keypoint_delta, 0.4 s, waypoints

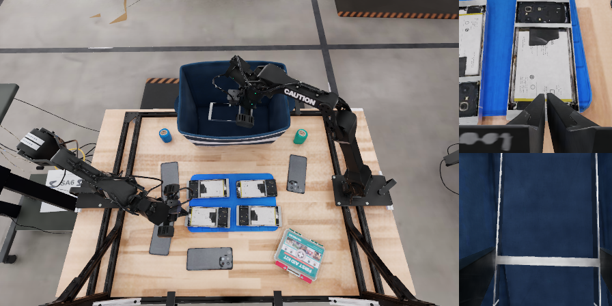R 34 762 529, -33 93 14, 9 -12 99, 75. L -169 867 158, 65 76 -3, -3 -1 -100, 0. Camera 928, -1 91 42, 100 1 0

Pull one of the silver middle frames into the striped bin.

R471593525507498502509510478 L500500501500500498501500498
